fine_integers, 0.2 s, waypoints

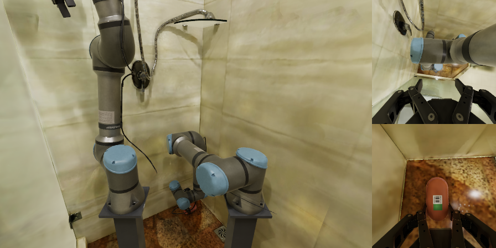R 436 -16 25, 18 -32 -93, -86 -50 0, 53. L 41 357 1245, 6 -28 -96, -74 -66 15, 87. Camera -564 5 1112, 94 -1 -35, 0 -100 1
43599,-1598,2522,25270,-14504,4790,5347,4100,35688,124506,26522,-11574,2545,8747

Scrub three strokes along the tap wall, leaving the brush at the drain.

43514,-2212,2604,24996,-14750,4972,1287,4096,35696,124504,26541,-11571,2558,8754
